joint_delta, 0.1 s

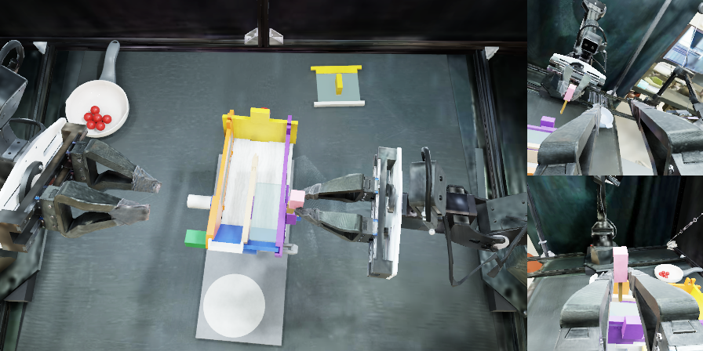R joints 6 -24 55 22 -36 -18, 0 -61 303, 10 99 2, 99 -10 -1, 13. L joints -5 -39 40 -45 1 14, -31 100 415, -11 -99 -2, -86 8 51, 29. Camera -173 -23 868, 35 2 -94, 2 -100 -1

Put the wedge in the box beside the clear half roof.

R521552544479414605487 L522453522820614265499
